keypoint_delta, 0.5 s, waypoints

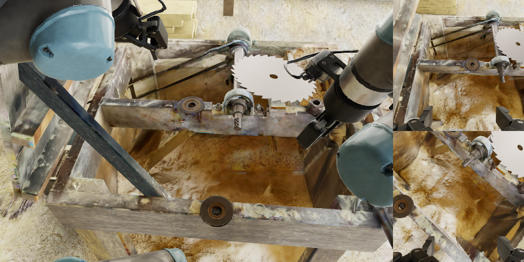R 232 497 421, -8 96 27, 80 -10 60, 88. L -134 348 500, 3 89 45, 100 0 -7, 87. Camera 753, -3 75 66, 100 4 0

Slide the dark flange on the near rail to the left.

R383645488573502406451517486 L500500500504500500496500500
